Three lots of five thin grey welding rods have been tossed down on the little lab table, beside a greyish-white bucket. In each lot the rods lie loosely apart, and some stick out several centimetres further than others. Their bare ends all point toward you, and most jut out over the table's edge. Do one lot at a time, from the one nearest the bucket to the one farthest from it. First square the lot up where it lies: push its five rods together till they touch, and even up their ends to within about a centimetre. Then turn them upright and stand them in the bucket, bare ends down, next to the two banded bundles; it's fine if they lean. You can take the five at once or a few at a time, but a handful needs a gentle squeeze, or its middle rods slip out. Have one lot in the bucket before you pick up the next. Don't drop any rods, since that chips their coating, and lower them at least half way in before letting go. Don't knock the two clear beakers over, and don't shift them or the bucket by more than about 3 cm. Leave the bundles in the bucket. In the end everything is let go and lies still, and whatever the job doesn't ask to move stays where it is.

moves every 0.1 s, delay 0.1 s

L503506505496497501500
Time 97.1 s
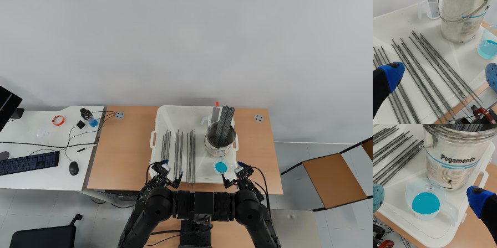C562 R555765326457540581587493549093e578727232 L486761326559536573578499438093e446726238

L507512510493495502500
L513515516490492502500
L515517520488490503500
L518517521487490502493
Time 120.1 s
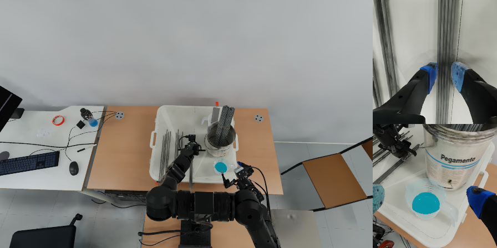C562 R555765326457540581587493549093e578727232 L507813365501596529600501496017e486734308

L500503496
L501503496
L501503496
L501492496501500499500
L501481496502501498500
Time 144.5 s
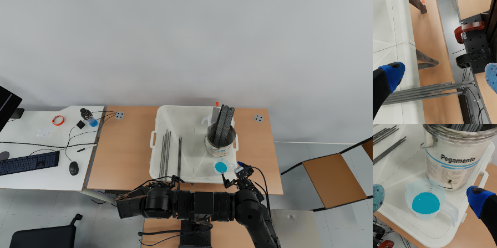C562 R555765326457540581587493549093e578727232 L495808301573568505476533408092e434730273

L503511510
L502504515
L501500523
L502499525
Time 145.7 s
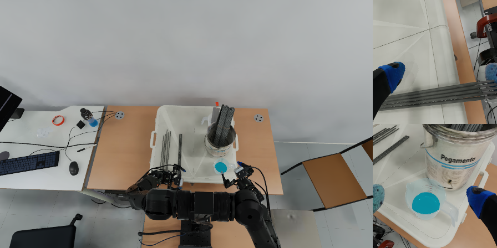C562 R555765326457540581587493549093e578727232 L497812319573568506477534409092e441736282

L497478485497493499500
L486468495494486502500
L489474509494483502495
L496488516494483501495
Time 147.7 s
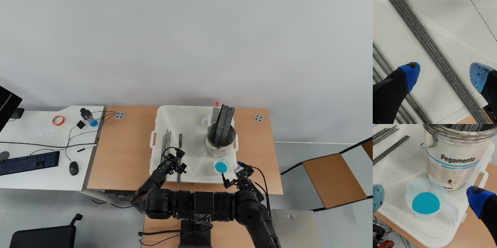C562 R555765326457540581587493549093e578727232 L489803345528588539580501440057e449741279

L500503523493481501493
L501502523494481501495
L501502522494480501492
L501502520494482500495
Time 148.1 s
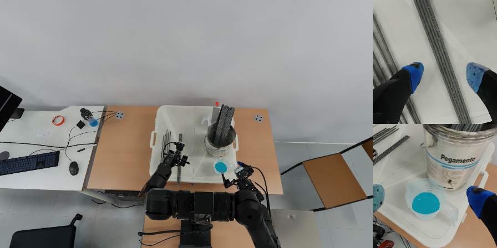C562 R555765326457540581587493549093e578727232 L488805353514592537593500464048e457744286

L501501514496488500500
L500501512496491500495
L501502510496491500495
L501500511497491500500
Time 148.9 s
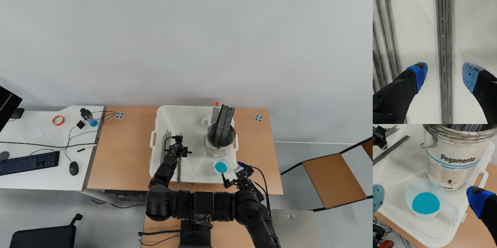C562 R555765326457540581587493549093e578727232 L487806361503595530600500491040e467742296

L502501508497494500500
L502500505499496500500
L503500502
L502500500
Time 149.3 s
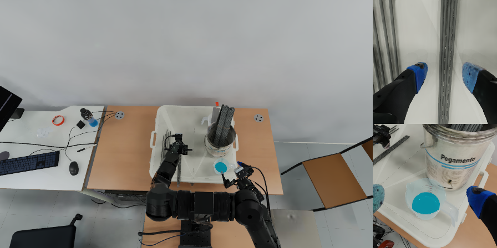C562 R555765326457540581587493549093e578727232 L487806363500596528600501497040e469741299

L503500500
L503500500
L503499500
L503499500
L502500500
L502500500
L502500500
L503500500
L503500500
L503499500
L503500500
L502500500
L503500500
L503499500
L502500500
L502500500
L502500500
L503499500
L503500500
L502500500
L502500500
L503500500
L503504507
L504508512
L505507513
L506505509
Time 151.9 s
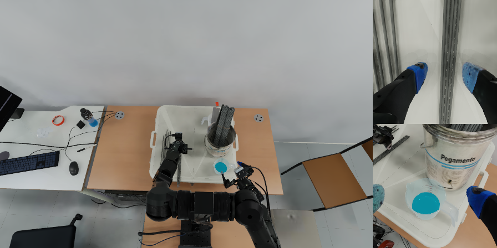C562 R555765326457540581587493549093e578727232 L486809366499596528600502497040e472740302

L505505505
L504506503
L504507502
L505506502
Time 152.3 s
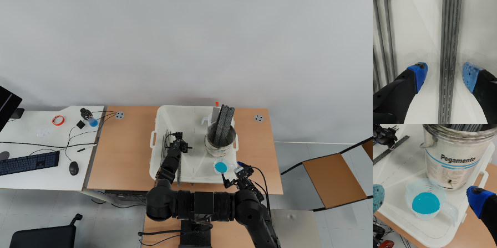C562 R555765326457540581587493549093e578727232 L487811368499596528600502497040e475737306

L505506501
L505506501
L504504500
L504503498
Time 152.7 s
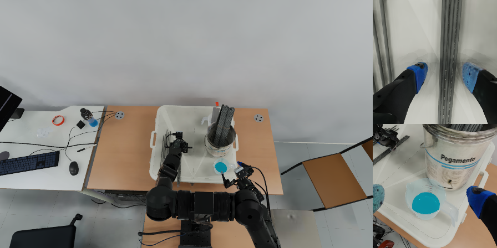C562 R555765326457540581587493549093e578727232 L487813369499596529600502497040e477735308

L504502498
L504502497499500498495
L504502497499500498495
L504502497499500499493
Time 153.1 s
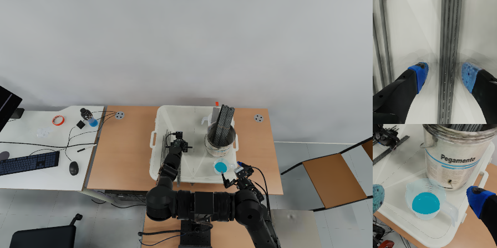C562 R555765326457540581587493549093e578727232 L487813370499596529600502497037e478734309

L504502497499500499493
L504501497499500499493
L504501497499500499493
L503502497499500499493
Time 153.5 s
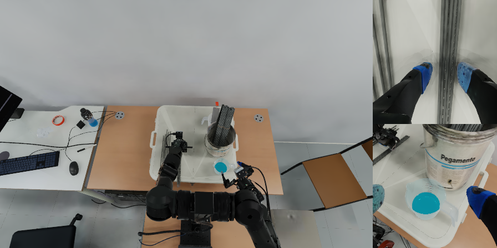C562 R555765326457540581587493549093e578727232 L487813370499596529600502497028e478734309

L503502498499500499493
L503501498499500499493
L503502498499500499493
L504502498499500499493
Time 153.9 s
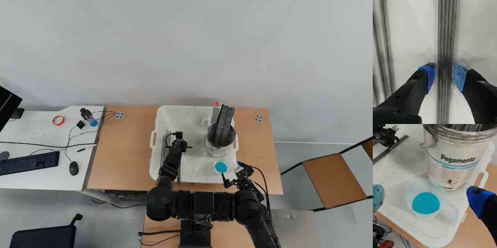C562 R555765326457540581587493549093e578727232 L487813370499596529600502498019e478734309

L504502497499500499493
L504502497499500498495
L504502497499500498495
L504502497499500499506
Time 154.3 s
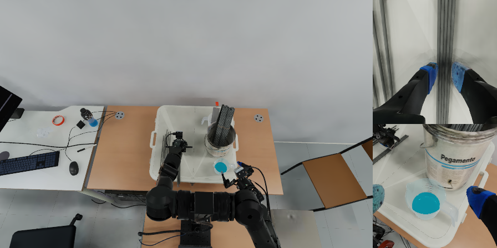C562 R555765326457540581587493549093e578727232 L487813370499596529600502498017e478734309

L504501497
L504501497
L503502497
L503502497
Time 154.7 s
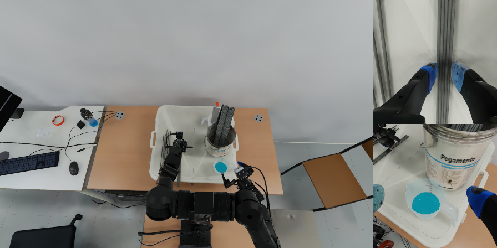C562 R555765326457540581587493549093e578727232 L488813370499596529600501497017e478734309

L503501498
L502501498
L502502498
L503502498
L502502497
L502502497
L502502497
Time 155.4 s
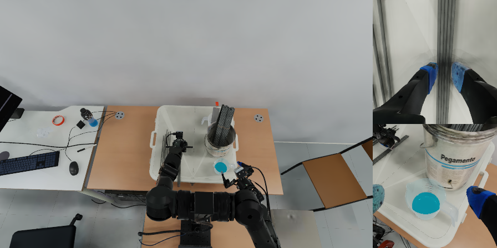C562 R555765326457540581587493549093e578727232 L488813370499596529600501498017e478734309

L502502497
L503502497
L503502497
L503502497
L502502497
L502502497
L502502497
L502502497
L502502497
L502502498
L502502497
L502490497501501498500
L502479498503501498500
L503460502508502498500
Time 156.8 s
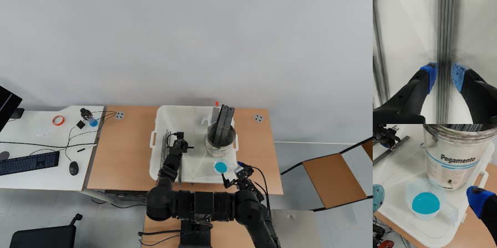C562 R555765326457540581587493549093e578727232 L490811368502596528600499497017e476736306

L504446504511503498500
L511437506514504496500
L514436506515504496500
L516438506516504496500
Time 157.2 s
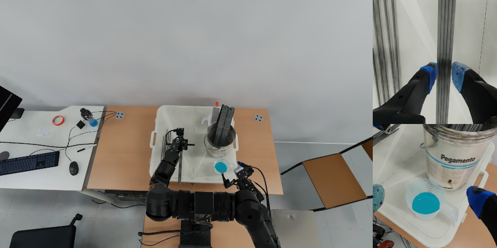C562 R555765326457540581587493549093e578727232 L492791369506591541600496494017e467741299

L517440506516504496500
L518440505516504496500
L518439506516504496500
L518438506516505496500
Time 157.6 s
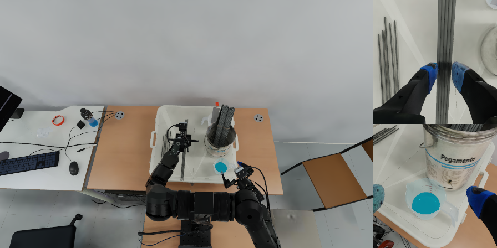C562 R555765326457540581587493549093e578727232 L498768371514580558599492487017e463741297

L518437507516505496500
L518435507517504496500
L518436506517504495500e510495513
L519436506517504495500e513494515
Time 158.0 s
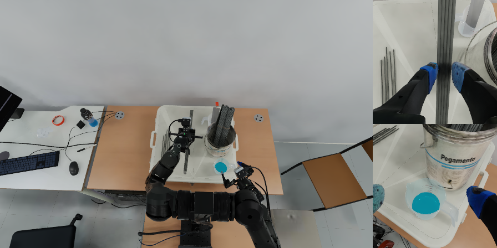C562 R555765326457540581587493549093e578727232 L504745373521566572598490480017e463739300

L521436507517505495500
L524436509519505495500
L526437510519505495500
L531441512520505495500
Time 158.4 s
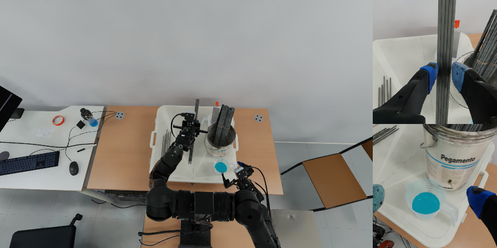C562 R555765326457540581587493549093e578727232 L512722375529548583596489473017e468736306

L533443515520506495500
L537454517519506495500
L539459520520506495500
L538473518516505496500e513488511
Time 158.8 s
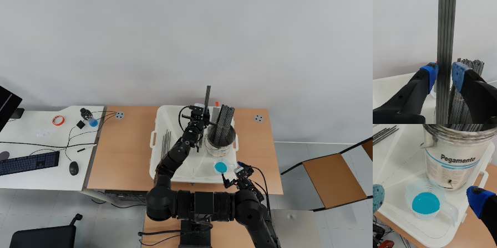C562 R555765326457540581587493549093e578727232 L525702381538521590593490464017e476731312

L531482516512504497500e507488510
L524488514510502498500
L519490511508502498500
L514493505505502499500
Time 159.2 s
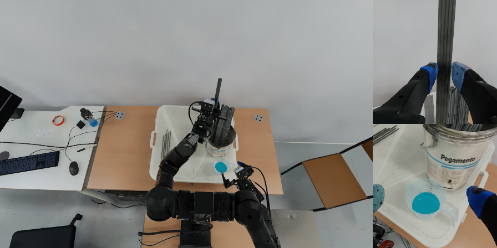C562 R555765326457540581587493549093e578727232 L536696387542504591591492458017e480728315

L511494504504502499500e497491507
L512494505505502499500e496490507
L510494506505501500500
L505497506504500500500
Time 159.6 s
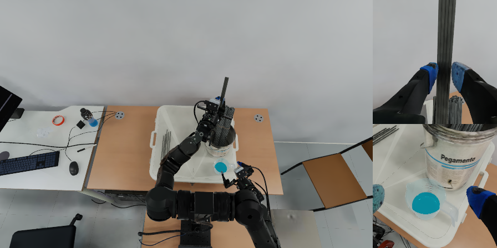C562 R555765326457540581587493549093e578727232 L542694389545498589589493455017e481726316

L507496504503501499500
L508495503503501499500
L510495503504501499500e499491506
L509495503504501499500e496490507
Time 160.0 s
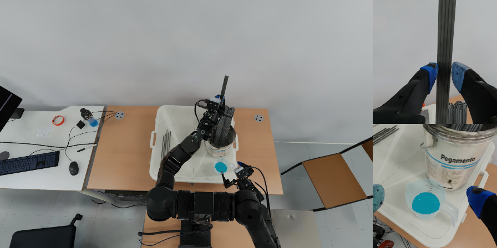C562 R555765326457540581587493549093e578727232 L543694391545495589589493455017e482725317

L504495502503501501500
L498496502
L498496501
L500497500
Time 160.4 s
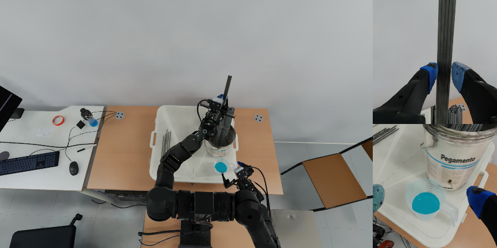C562 R555765326457540581587493549093e578727232 L545694391546493588588495453017e481723318

L500497500
L500497500
L500497500
L500496500
L500497500
L500498500
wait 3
L498514499
L496528498
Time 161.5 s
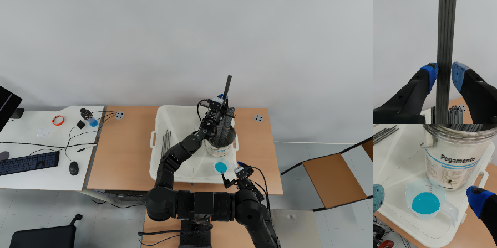C562 R555765326457540581587493549093e578727232 L545693391546491588588495453017e481723318

L497529499
L497530498
L497530497
L495540497
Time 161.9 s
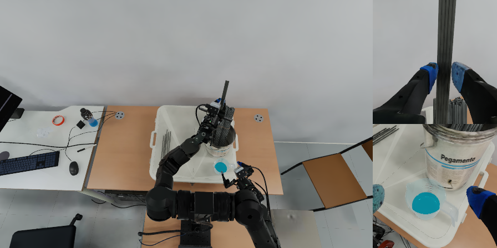C562 R555765326457540581587493549093e578727232 L544702391546490588588494453017e479728315

L497533498e492508493
L497531498e493507494
L496532497
L495539496
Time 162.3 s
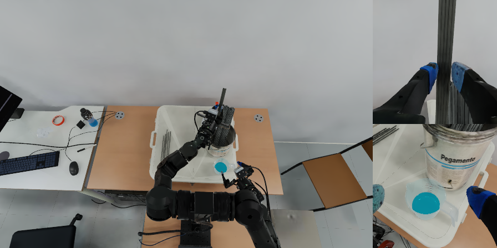C562 R555765326457540581587493549093e578727232 L542714390546490588588495453017e477732311

L497534497
L498531496
L500532494
L499537493
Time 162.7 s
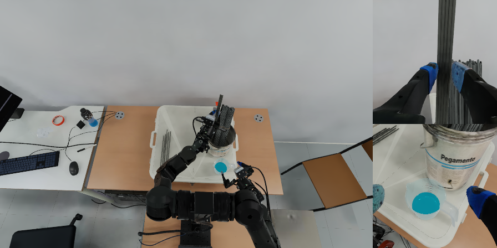C562 R555765326457540581587493549093e578727232 L540726389546490588588495454017e476736307

L500533494
L500525494
L502519494e499501499
L502518495e499500500
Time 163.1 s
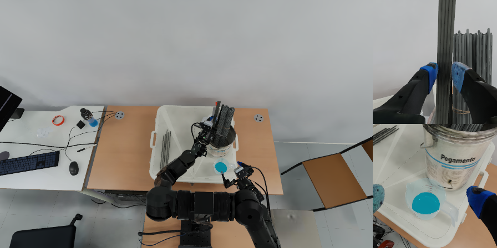C562 R555765326457540581587493549093e578727232 L539738387545492589589495454017e476738304

L502517496
L501511497
L501508497
L502507497
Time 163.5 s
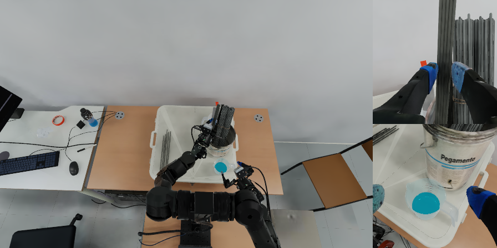C562 R555765326457540581587493549093e578727232 L539743387545492589589496454017e476739304

L502508497
L502509497
L503510497
L503509497e500498503
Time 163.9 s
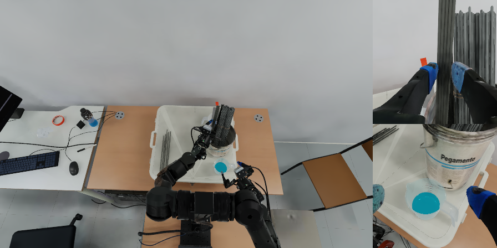C562 R555765326457540581587493549093e578727232 L538745386545491589589496454017e476739303

L503506497499500499514e499498503
L503501498500500501514
L501499500500500500509
hold
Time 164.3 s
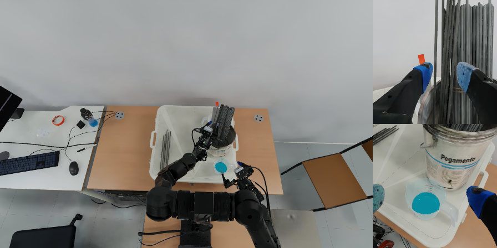C562 R555765326457540581587493549093e578727232 L539747385546491589589495454029e476739304

hold
L501502499
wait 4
L495498486499500501500
L488494473498500501500
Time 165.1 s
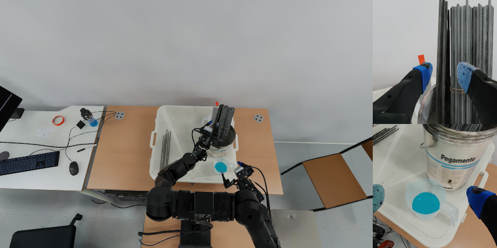C562 R555765326457540581587493549093e578727232 L539747384546492589589495454029e475739303

L489496477
L485502479492498502500
L479504476486496504500
L482500478489498503500
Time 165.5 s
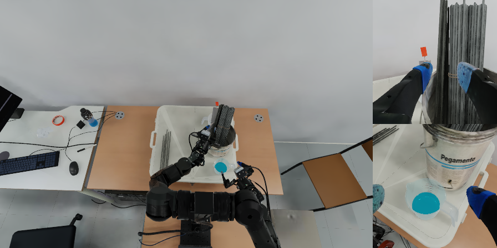C562 R555765326457540581587493549093e578727232 L534746376544500590590493456029e467741299

L479507484490498503507e483504483
L473514488488497503507e485505479
L468518490487495503505
L467517492488496503507
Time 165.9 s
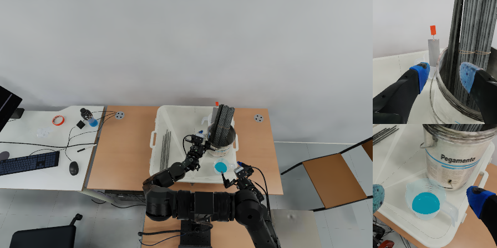C562 R555765326457540581587493549093e578727232 L525750370540518590592491461036e458741294

L467517492488496503506
L465519492488496504500e485499482
L467519492488496504506e489501481
L466520491487496503506
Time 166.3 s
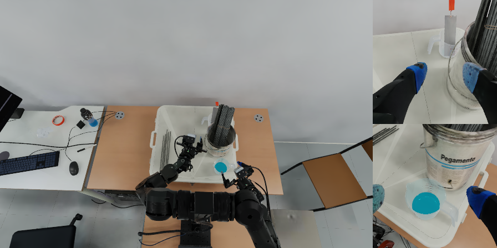C562 R555765326457540581587493549093e578727232 L513757367535535587594490467042e451740289

L467519492488496504500
L466518493488496504507
L467519492487496504506e490497488
L467518492488496504500e492498488
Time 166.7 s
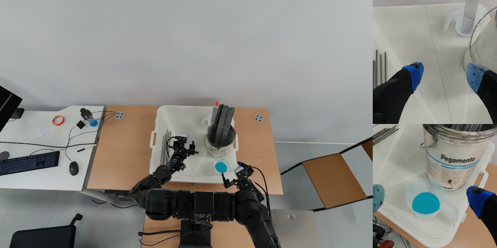C562 R555765326457540581587493549093e578727232 L500766364528552581596489474051e446738285

L468518492488496503506
L466519492487496504506
L466518493488496504500
L466519492488496504507
